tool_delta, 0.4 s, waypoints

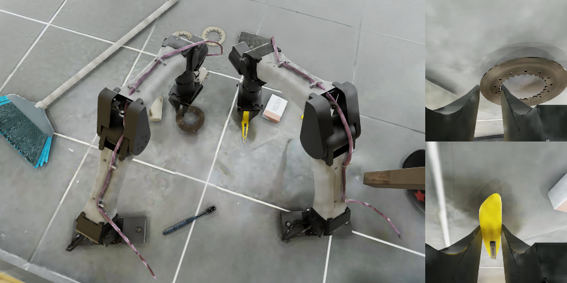R 130 705 325, 3 100 -5, 100 -3 -9, 21. L -91 705 349, -3 100 -7, 88 -1 -47, 25. Camera 737, 2 95 32, 100 -2 0

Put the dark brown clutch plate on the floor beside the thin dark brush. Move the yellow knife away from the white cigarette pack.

R340499463503504501479 L356583467501507499475
